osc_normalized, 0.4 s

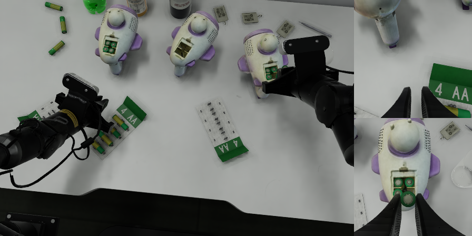R 403 -227 188, 55 18 -81, 29 -96 -1, 13. L 323 180 79, 60 -27 -76, -41 -91 0, 10. Camera 101 -30 863, 25 3 -97, 12 -99 0

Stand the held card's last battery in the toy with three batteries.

[0.026, 0.000, -0.042, 0.000, 0.000, 0.000, 0.88, 0.000, 0.000, 0.000, 0.000, 0.000, 0.000, 0.82]
